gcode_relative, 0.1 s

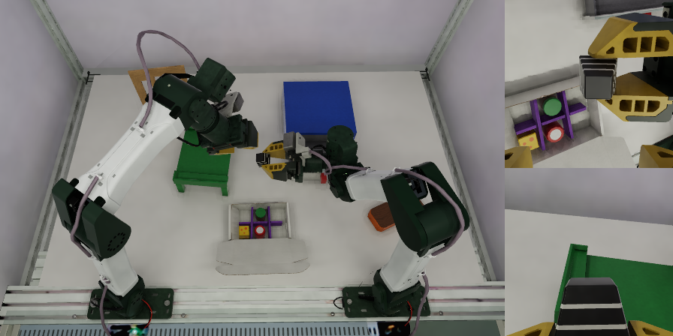R 301 -25 167, 7 99 -8, 99 -6 12, 30. L 290 35 249, 11 -47 -88, -10 -88 46, 47. Camera -168 6 954, 50 0 -87, -1 -100 -1

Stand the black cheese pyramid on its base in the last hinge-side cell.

T1 G91 G1 X0.3 Y-0.1 Z0.0 A0.0 B0.0 C0.0 S24.3
T2 G91 G1 X0.2 Y-0.7 Z-2.4 A0.0 B0.0 C0.0 S47.7
